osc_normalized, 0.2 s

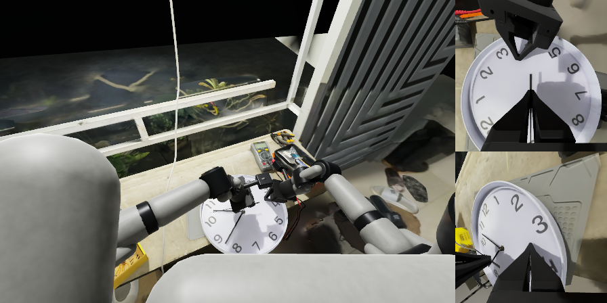R 458 -97 32, 15 54 -83, 18 -84 -52, 0. L 413 -26 71, 11 -46 -88, -97 -23 0, 4. Base. Camera 66 61 684, 69 -2 -72, 0 -100 2

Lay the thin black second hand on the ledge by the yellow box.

[0.001, -0.003, 0.000, 0.000, 0.000, 0.000, 1.00, -0.024, 0.010, 0.028, -0.007, 0.013, 0.000, 1.00, 0.000, 0.000, 0.000]
